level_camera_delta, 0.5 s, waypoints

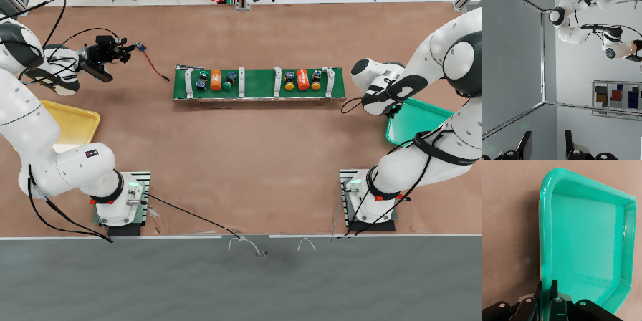R 663 1015 491, 69 69 -21, 66 -72 -22, 11. L -433 778 677, 93 -37 1, 37 93 1, 36. Camera 1068, -1 96 27, 100 1 0

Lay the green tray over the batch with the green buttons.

R486357494504499538489 L500500500500500500501
